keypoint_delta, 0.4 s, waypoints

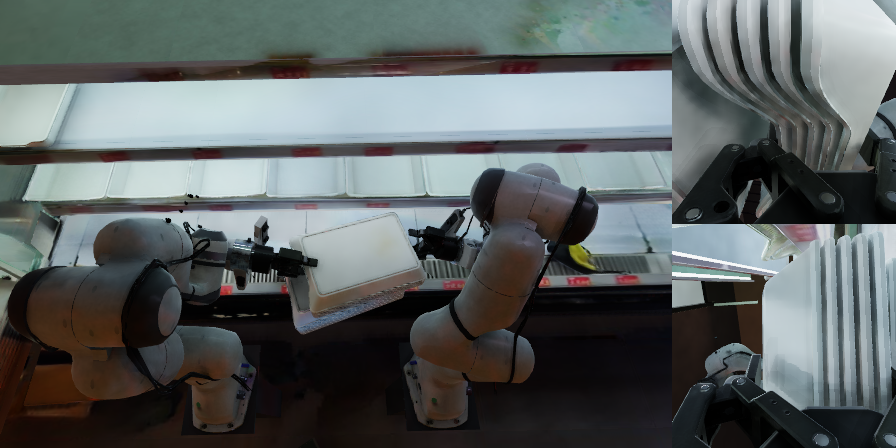R 187 1010 490, -97 -24 8, -25 96 -9, 88. L -69 964 385, 98 17 -11, 17 -98 0, 66. Camera 1181, -1 88 47, 100 1 0

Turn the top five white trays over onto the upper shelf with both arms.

R497494500500502505501502507 L503493505495522492503478498
